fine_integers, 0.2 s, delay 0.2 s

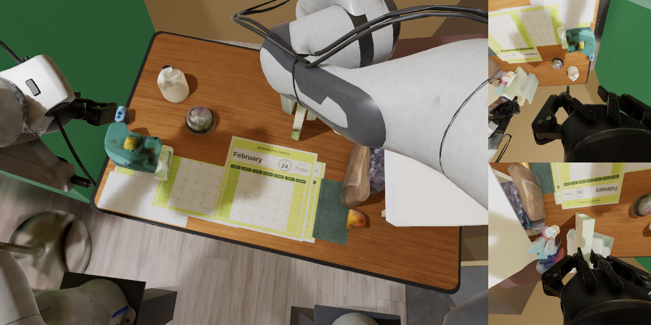R 558 -121 219, 12 -8 -99, 22 97 -6, 21. L 390 284 303, 53 -10 -84, 19 98 0, 70. Camera 128 -28 856, 31 4 -95, 13 -99 0
55776,-12112,21868,3218,29965,-1090,2128,38974,28393,30332,2404,25621,-681,6988

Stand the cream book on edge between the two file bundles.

58648,-13036,20408,3369,30192,-587,0,38966,28374,30327,2409,25618,-687,7020
